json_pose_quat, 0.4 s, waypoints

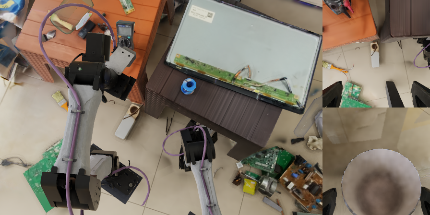R 385 4 -307, 89 -6 -46, -8 -100 -1, 90. L 233 304 177, 33 2 -94, 5 -100 0, 74. Camera 53 29 1021, 21 14 -97, 56 -83 0
{"right": {"position": [0.385, 0.004, -0.307], "rotation": [0.015, 0.853, -0.038, 0.520], "gripper": 0.090}, "left": {"position": [0.233, 0.304, 0.177], "rotation": [0.004, -0.985, -0.026, -0.168], "gripper": 0.074}}

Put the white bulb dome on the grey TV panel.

{"right": {"position": [0.401, 0.002, -0.321], "rotation": [0.018, 0.859, -0.026, 0.511], "gripper": 0.089}, "left": {"gripper": 0.075}}
